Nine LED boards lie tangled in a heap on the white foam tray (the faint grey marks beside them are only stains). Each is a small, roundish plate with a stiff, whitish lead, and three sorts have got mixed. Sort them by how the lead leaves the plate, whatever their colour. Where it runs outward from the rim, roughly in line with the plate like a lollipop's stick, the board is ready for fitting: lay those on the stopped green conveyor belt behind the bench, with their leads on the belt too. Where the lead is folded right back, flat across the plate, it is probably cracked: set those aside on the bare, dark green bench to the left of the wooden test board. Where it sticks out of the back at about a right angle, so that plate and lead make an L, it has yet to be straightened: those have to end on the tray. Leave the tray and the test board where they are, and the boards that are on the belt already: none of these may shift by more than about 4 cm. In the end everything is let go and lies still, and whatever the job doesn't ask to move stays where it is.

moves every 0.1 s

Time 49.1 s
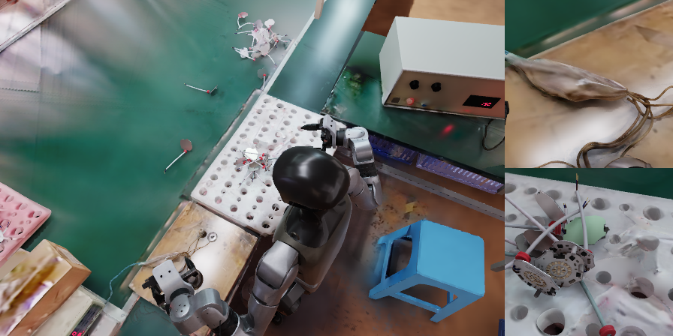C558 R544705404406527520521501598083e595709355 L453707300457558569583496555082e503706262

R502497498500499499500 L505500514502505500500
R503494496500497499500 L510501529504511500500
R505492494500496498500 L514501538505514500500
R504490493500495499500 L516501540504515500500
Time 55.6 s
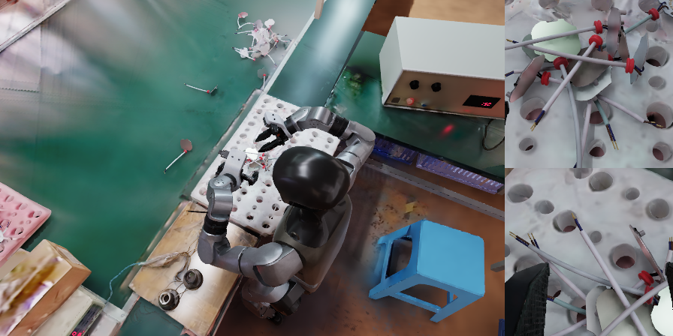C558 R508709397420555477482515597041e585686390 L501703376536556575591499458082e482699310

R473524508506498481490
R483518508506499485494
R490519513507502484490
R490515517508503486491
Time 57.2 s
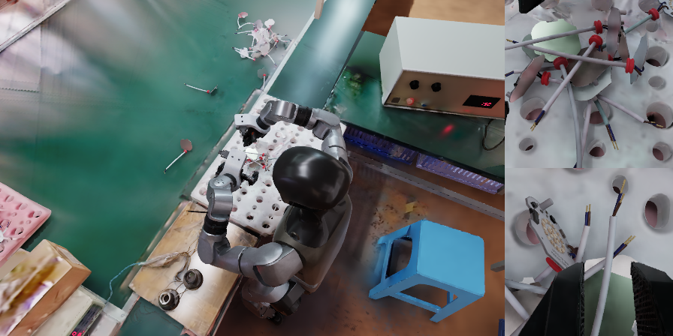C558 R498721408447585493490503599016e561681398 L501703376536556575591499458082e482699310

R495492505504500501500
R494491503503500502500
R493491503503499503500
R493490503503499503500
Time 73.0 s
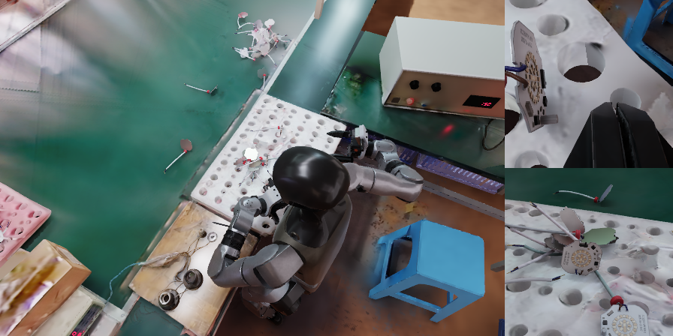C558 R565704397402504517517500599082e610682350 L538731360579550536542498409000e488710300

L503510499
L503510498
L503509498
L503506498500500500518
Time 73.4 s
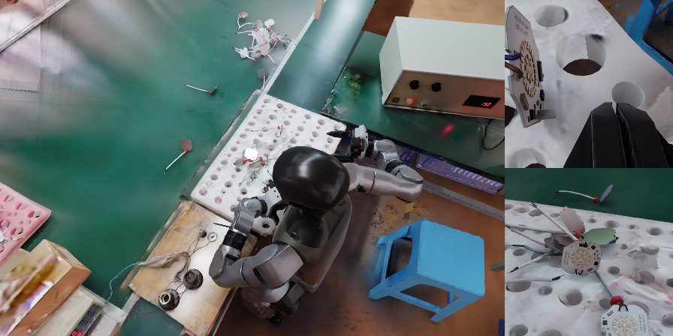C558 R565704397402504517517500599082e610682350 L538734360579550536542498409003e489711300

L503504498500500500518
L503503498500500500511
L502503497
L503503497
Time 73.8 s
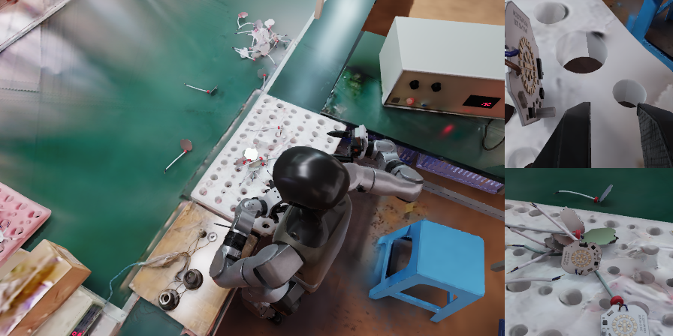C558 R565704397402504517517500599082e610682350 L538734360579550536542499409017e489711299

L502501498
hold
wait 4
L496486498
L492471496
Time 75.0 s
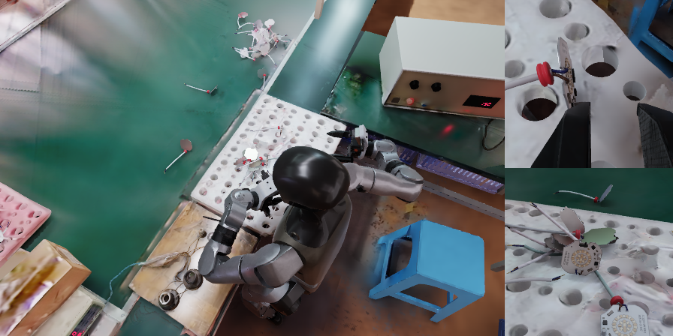C558 R565704397402504517517500599082e610682350 L530720361575555536542501409017e483703302

L467490526498496508500
L464493527499495509500
L462494527500494509500
L462495527501493510500
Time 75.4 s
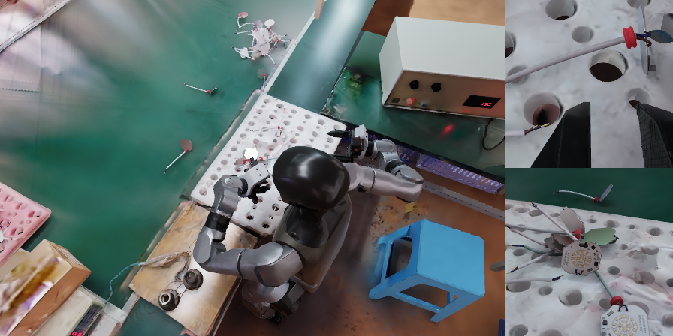C558 R565704397402504517517500599082e610682350 L520718368569562537545504411017e480697307

L461494526502493510500
L460493526503493510500
L462493523503493510500
L472494517502495507500
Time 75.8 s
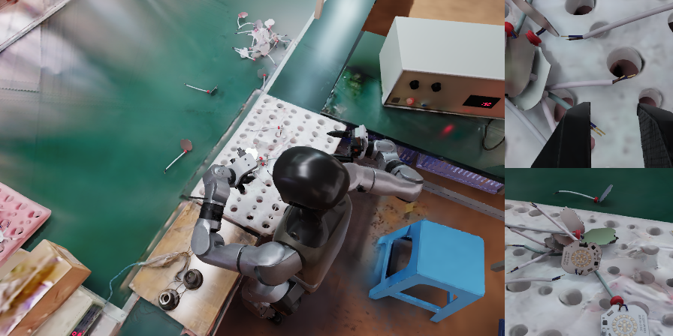C558 R565704397402504517517500599082e610682350 L507716377557569544550512415017e479692311

L477494513503495506500e501496506
L478494512503496505500e501497505
L478492513504495505500
L479493511503496505500
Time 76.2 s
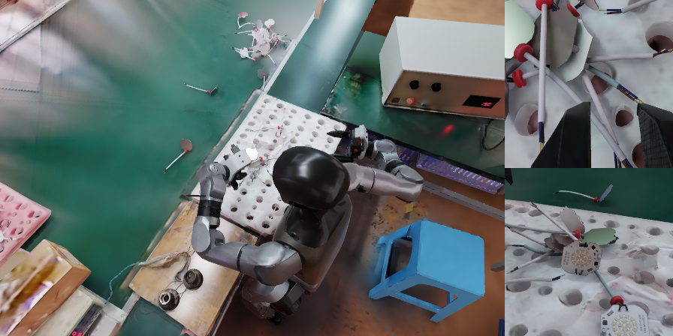C558 R565704397402504517517500599082e610682350 L501716379552572546552516416017e479691313

L484492510503497504500
L486492508503497503500
L488493507502497503500
L489492507502497503500
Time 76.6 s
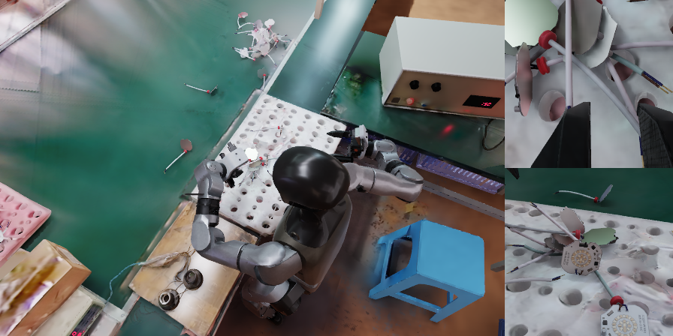C558 R565704397402504517517500599082e610682350 L498715382548573549554519418017e479690314

L488492507502497503500
L489493507502498502500
L490493506502498502500
L493494504
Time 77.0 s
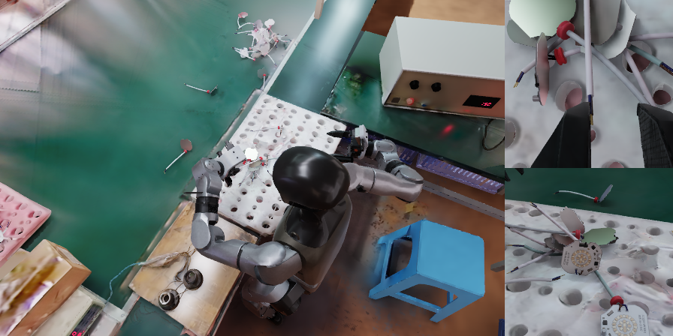C558 R565704397402504517517500599082e610682350 L495715383546573550555521419017e479689315

L495494503
L495494503
L495494503
L495494503
L497495502
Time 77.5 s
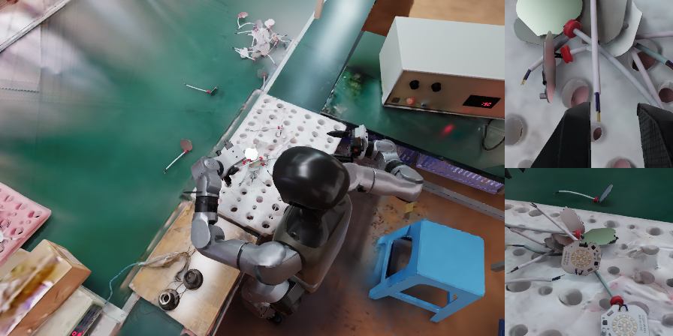C558 R565704397402504517517500599082e610682350 L495714383545573551555522419017e479689315

L498496501
L499498501
hold
hold
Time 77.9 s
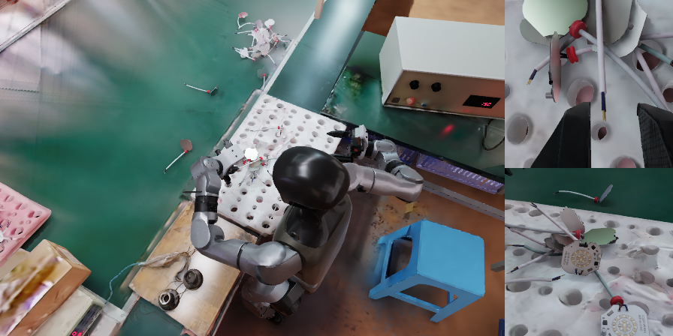C558 R565704397402504517517500599082e610682350 L494713384545573551555522420017e479688315

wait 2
L501514505
L501528510500498500500
L501528509
L503527509
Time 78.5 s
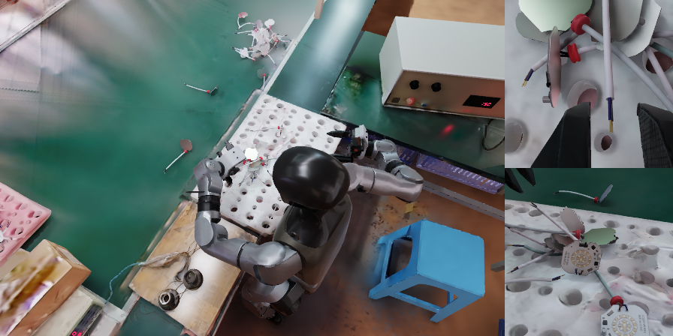C558 R565704397402504517517500599082e610682350 L495720387544573553557522421017e481691317

L507527512
L509525512
L505519508
L503513504
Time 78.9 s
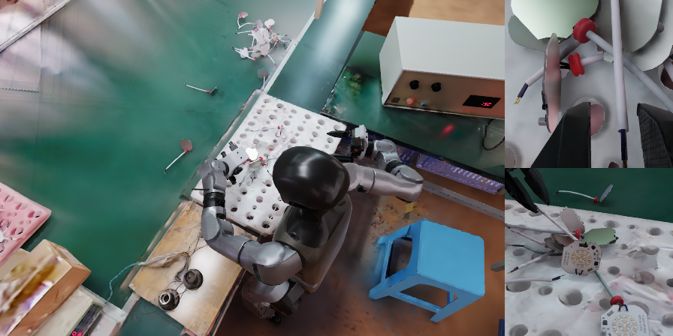C558 R565704397402504517517500599082e610682350 L497726391544573553557523421017e484693320

L504510502
L503508501
L503506500
L502505499
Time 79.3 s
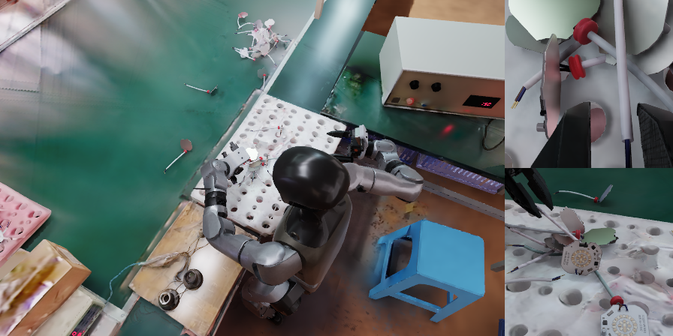C558 R565704397402504517517500599082e610682350 L497728392543573553557523421017e485694321

L503504499
L503504499500500500495
L503503499500500500495
L502502499500501500492
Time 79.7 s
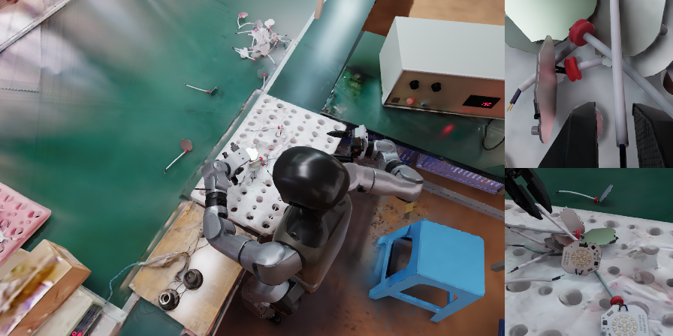C558 R565704397402504517517500599082e610682350 L498729392544573553557523421011e485694321

L500501499500500500493
L500501499500500500495
L501500499500500500495
hold
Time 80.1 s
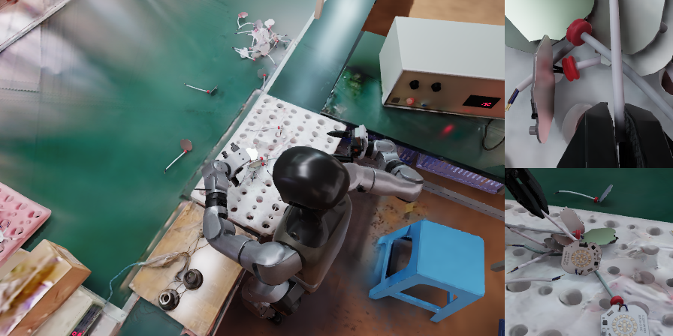C558 R565704397402504517517500599082e610682350 L498729391544573553557523421004e485694321

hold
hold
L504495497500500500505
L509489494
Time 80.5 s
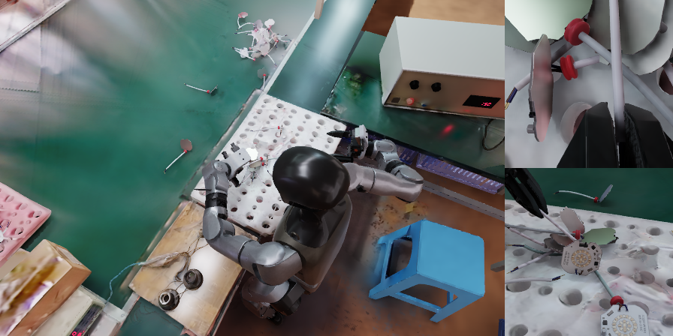C558 R565704397402504517517500599082e610682350 L499728391543573553557523421004e485694320

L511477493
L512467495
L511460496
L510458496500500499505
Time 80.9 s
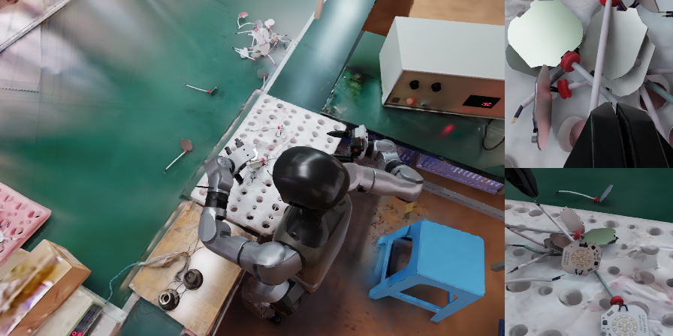C558 R565704397402504517517500599082e610682350 L501720389542574552557524421000e483692319

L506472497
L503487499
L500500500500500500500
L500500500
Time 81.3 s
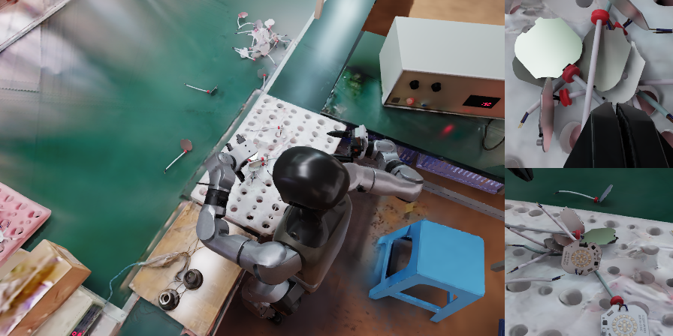C558 R565704397402504517517500599082e610682350 L503714388543574552557523421000e482689320

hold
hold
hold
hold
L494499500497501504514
